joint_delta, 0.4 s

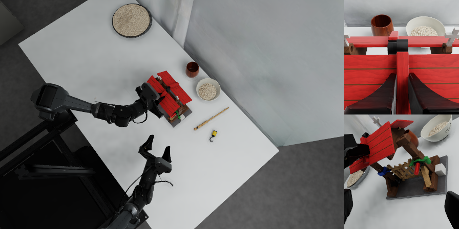R joints 14 74 -15 -30 -41 60, 295 -151 187, 79 55 -27, 25 -69 -68, 99. L joints -51 114 -91 57 51 -80, 425 5 209, 81 1 -59, 1 -100 0, 12. Camera 259 -277 1132, 16 20 -97, 77 -64 0

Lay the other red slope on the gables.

R500500500500500500501 L502505501497494495488
